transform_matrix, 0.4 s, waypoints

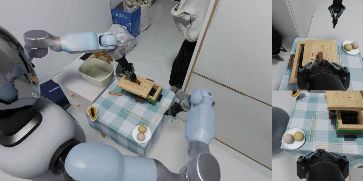R 511 -259 113, -4 50 -87, 100 8 0, 1. L 588 -8 199, 3 -56 -83, -100 -7 1, 14. Camera -26 -387 1001, 53 33 -78, 52 -86 0
right matrix: -0.071 0.997 -0.036 0.511 0.863 0.080 0.499 -0.259 0.500 0.004 -0.866 0.113; gripper: 0.001
left matrix: 0.061 -0.998 0.033 0.588 -0.825 -0.069 -0.560 -0.008 0.561 0.007 -0.828 0.199; gripper: 0.014

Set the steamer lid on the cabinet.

right matrix: -0.072 0.997 -0.036 0.511 0.863 0.080 0.498 -0.259 0.500 0.004 -0.866 0.113; gripper: 0.002
left matrix: 0.043 -0.999 0.026 0.492 -0.819 -0.050 -0.572 0.114 0.572 0.003 -0.820 0.229; gripper: 0.000
